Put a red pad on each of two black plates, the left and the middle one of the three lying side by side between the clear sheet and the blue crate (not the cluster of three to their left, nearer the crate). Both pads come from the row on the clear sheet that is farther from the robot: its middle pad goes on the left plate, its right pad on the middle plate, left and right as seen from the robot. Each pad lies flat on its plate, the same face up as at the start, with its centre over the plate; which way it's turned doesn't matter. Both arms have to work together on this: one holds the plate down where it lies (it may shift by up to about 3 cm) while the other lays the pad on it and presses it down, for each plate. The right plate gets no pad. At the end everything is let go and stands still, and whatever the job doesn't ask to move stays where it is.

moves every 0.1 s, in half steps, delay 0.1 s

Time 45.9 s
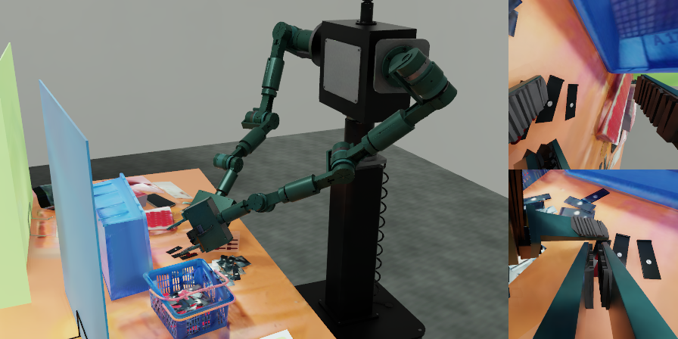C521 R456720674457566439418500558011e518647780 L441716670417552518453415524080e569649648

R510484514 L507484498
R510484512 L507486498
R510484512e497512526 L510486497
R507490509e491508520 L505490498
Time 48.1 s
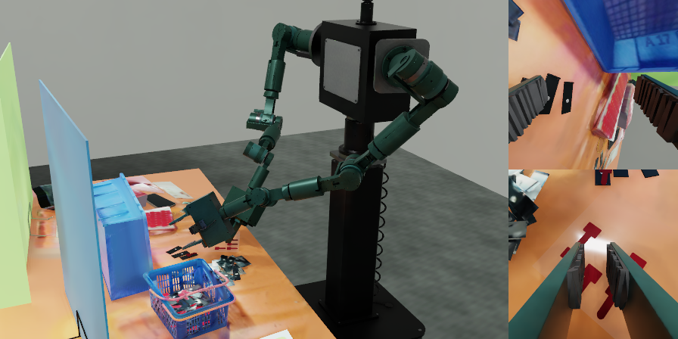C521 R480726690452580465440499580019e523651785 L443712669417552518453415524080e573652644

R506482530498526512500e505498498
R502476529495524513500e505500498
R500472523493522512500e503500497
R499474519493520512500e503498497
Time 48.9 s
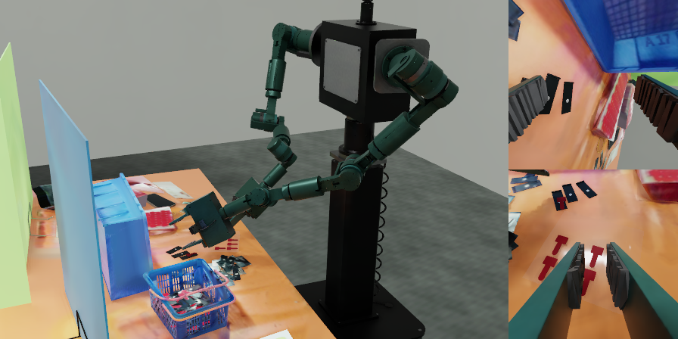C521 R481717700431569478469499595019e524651784 L443712669417552518453415524080e573652644

R500496500e500500500
hold
hold
hold
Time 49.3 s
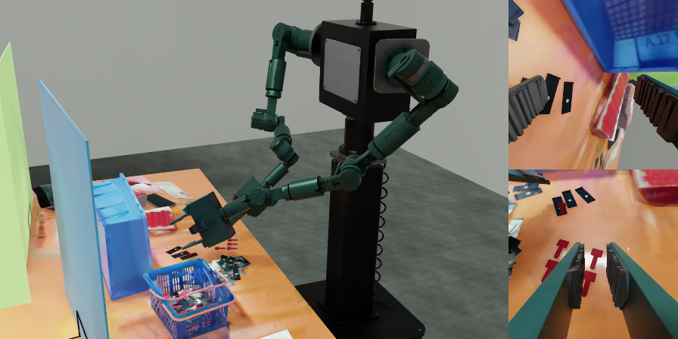C521 R481715700429567478471500596019e525650783 L443712669417552518453415524080e573652644

hold
R492506497 L493504508493504502500
R487512495 L484508513486510503500
R485514494500502500500 L481510517483512505500
R485516494500504500500 L479508516483514505500
R487516495 L482508521483514505500
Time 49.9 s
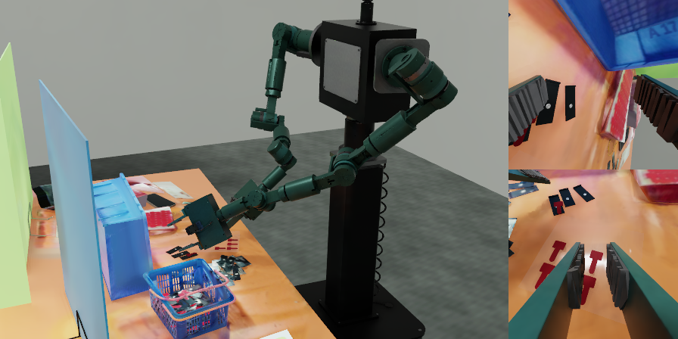C521 R478718699429567479472500596019e524649782 L440714671417552519457417536080e569649647

R489516494500502500500 L481510517483512505500
R489518496 L486514516490508503500
R491520495 L486514510
R494522498 L490510505
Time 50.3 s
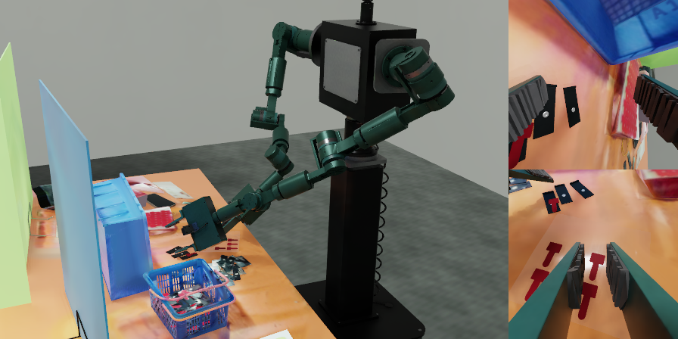C521 R476722698429567480473500596019e524647779 L438718674417552520462421547080e562643651

R497520497 L493506508
R499514497e493490489 L495504502
R501508498e492492493 L498506499
R498506499 L500508500
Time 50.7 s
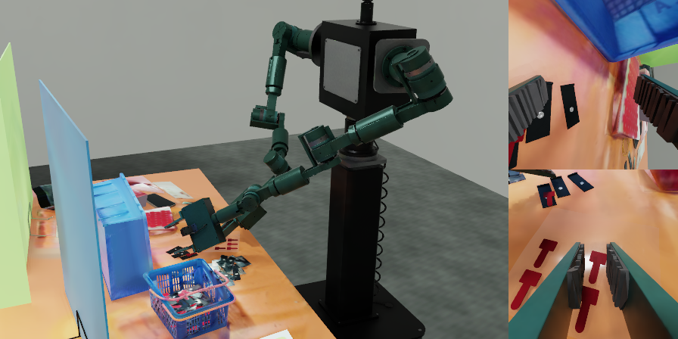C521 R475726698429567480473500596019e524645776 L437719675417552521462420547080e558640652

R500508500 L500510500
R502508501 L503512499
R501506498 L507512498
R503506499 L509508505503502499500
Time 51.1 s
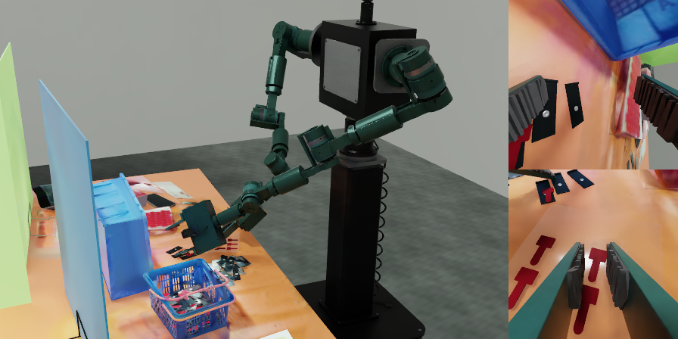C521 R475727698428567480473500596019e524645775 L438720675417551522463420547080e558640652

R504508499 L509502512500506500500
R504506501498500499488 L508504507
R502502501498500499488 L505504504
R504502499498500499494
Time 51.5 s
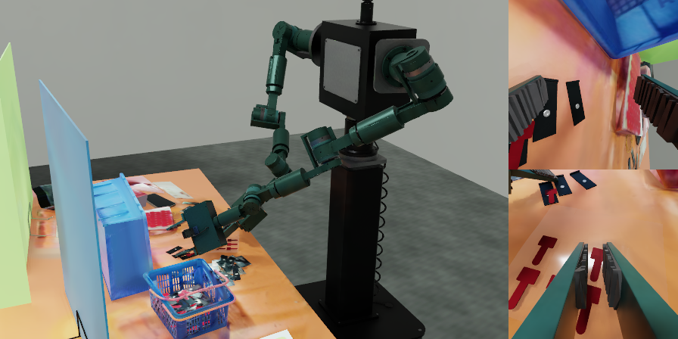C521 R475727697428566479473500596011e525644774 L438721675417551523464420548080e559641651

R502504501
hold
hold
R499494502 L506500507501504498500
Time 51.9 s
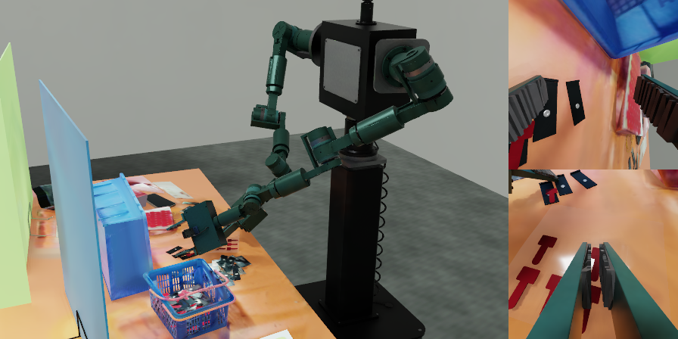C521 R475727697428566479472501596008e525644775 L438721675417551523464420548080e559642650

R496488501 L511500510501508498500
R495488502 L514502514499512502500
R497484503 L514504514497512501500
R499484504 L504492508498506499500
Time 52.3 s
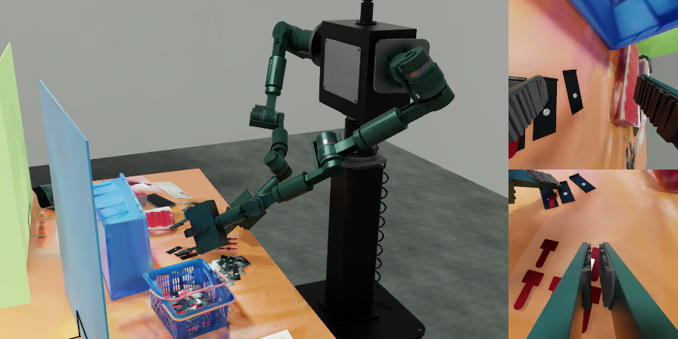C521 R475725698429567479473501596008e523645776 L441721678419551528467419549080e561644648

R499486502 L494478504
R500490500 L495484502
R500490500 L489492494504494499500
R500488500 L487498489510484497500
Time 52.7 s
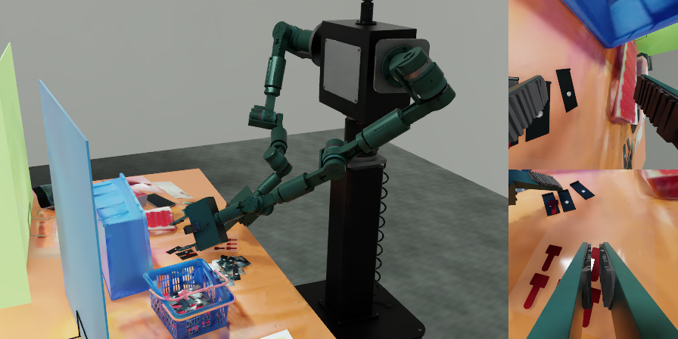C521 R474722698429567479473501596008e522646778 L440719678419552529466420549080e562644647

R500490500e488496498 L489496490510484497500
R500490500e488494498 L488494493511486498500
R498490499 L488496491509488499500
R500490500 L488496491510486497500
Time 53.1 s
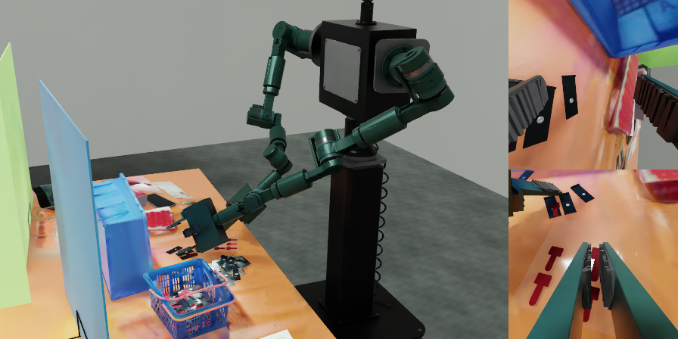C521 R475720698429567479473501596008e521646779 L439719676418552524459418539080e561642651

R500494500 L491496495504490499500
R500492500 L494498498
R500490500 L498502499
R500492500 L498502499
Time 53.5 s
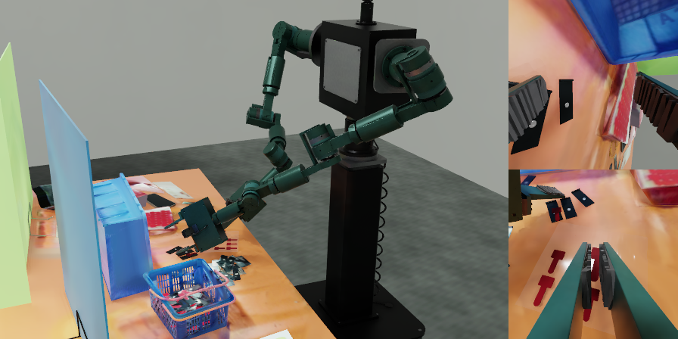C521 R475718698429567479473501596008e520646779 L437719676417552521456417534080e558640654

R500494500 L497502497
R500492500 L498502499
R500492500 L498502499
R500494500 L498502499
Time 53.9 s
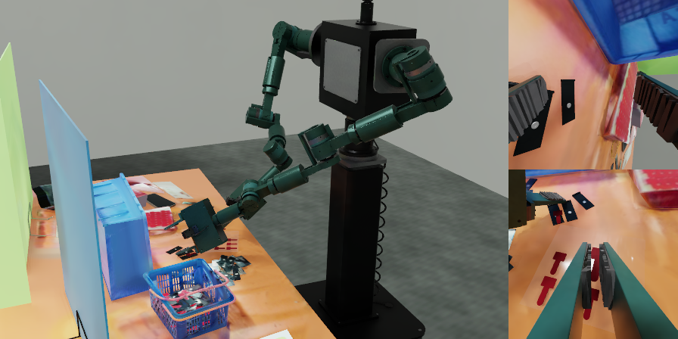C521 R475717698429567479473501596008e520647780 L437720676417552521456417534080e558640653

R500496500
R500496500 L498502499
R500494500e491494497
R500496500e489494496 L498502499
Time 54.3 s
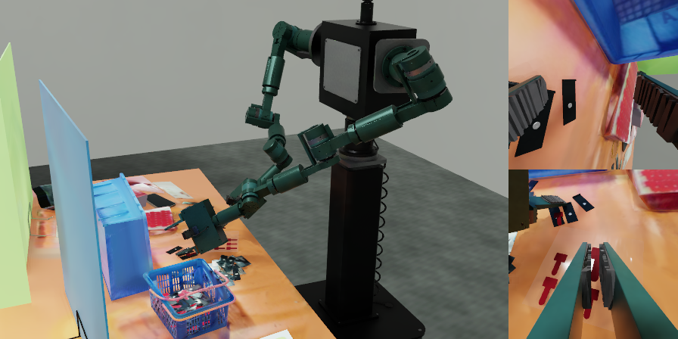C521 R475716698429567479473501596008e519647780 L438720675417552521457417534080e557639653

R500496500
R500496500 L500502500
R500496500 L500502500
R500496500 L500502500
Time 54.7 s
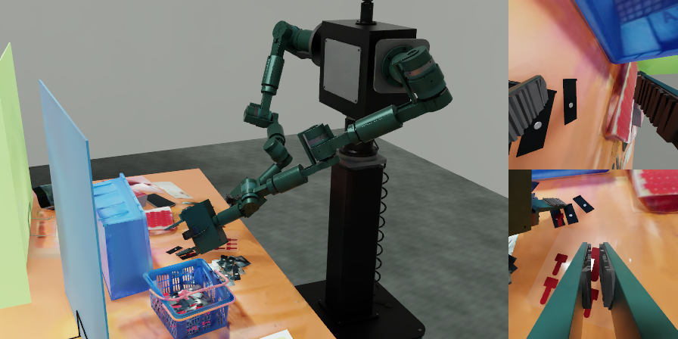C521 R475715698429567479473501596008e518646780 L438720675417552521457416534080e557639653

R500496500 L501502498
R500494500 L501502498
R500494500 L501502498
R500496500 L501502498
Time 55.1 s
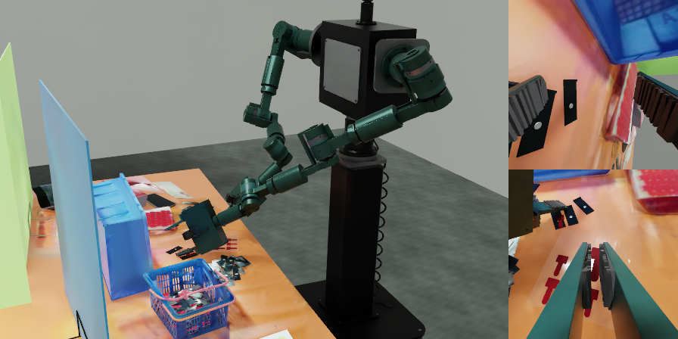C521 R475714698429567479473501596008e517646780 L438720675417551521457416534080e557639653

hold
hold
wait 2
R497504497503498499500e496498499
R491514488503488497500e487496502
